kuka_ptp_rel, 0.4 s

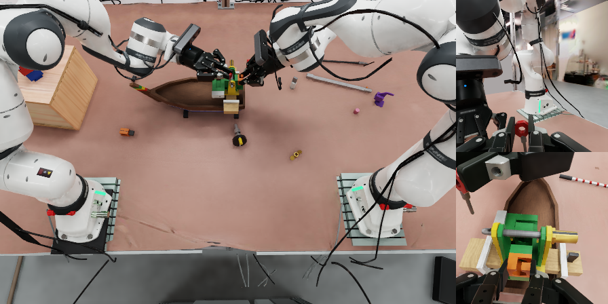R joints 44 12 -2 -129 82 148 -119, 411 -58 170, 1 71 -71, 100 -1 -1, 29. L joints -12 32 -19 -112 -83 97 142, 365 -1 262, -52 -86 1, -86 52 1, 20. Camera -225 8 1027, 37 -1 -93, -2 -100 0

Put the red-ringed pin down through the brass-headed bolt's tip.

R: GRIP(0.4)
L: PTP_REL {A1 0.19, A2 0.10, A3 -0.17, A4 0.14, A5 0.07, A6 0.05, A7 -0.06}
L: GRIP(0.0)
